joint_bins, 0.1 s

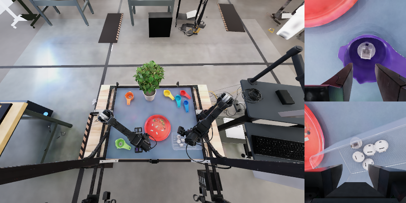R joints 45 81 57 -52 7 -24, -187 -244 121, -8 25 -96, -38 -90 -20, 43. L joints -34 122 99 -70 -4 -38, -208 127 83, 10 -1 -100, -99 -7 -10, 26. Camera -301 19 1035, 43 0 -90, 0 -100 0

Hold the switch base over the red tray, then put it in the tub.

126 125 124 135 129 133 167 127 129 129 126 128 125 83
